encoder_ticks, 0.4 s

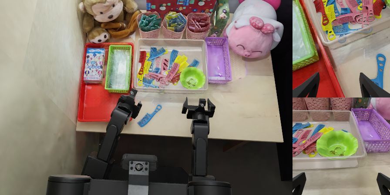R joints 4 6 -2 -105 -6 -1 32, 446 -245 112, 94 -3 -34, -3 -100 0, 99. L joints 6 0 -18 107 0 -6 -66, 432 59 117, 69 -25 -68, -40 -91 -8, 58. Camera 23 -27 1218, 36 2 -93, 4 -100 -1
2088,2112,2028,854,1984,2038,2407,99,2119,2043,1845,3270,2053,1980,1300,58

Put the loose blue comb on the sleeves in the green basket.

2091,2113,2027,856,1983,2039,2402,99,2172,2075,1793,3204,2076,1942,1223,51
